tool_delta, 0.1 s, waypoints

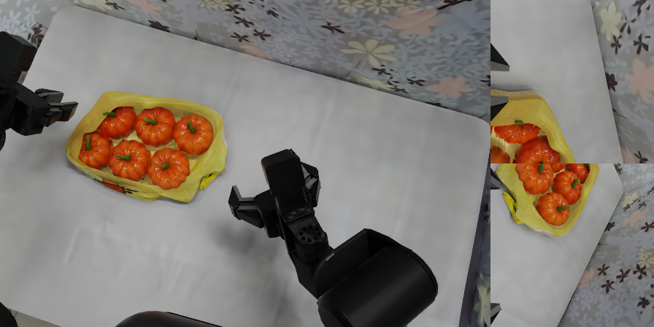R 34 687 163, -27 67 69, 93 0 36, 107. L -345 727 311, 31 84 45, 82 0 -57, 29. Camera 850, 0 97 26, 100 0 0

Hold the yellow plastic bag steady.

R515446538510496491500 L499500502500500500499
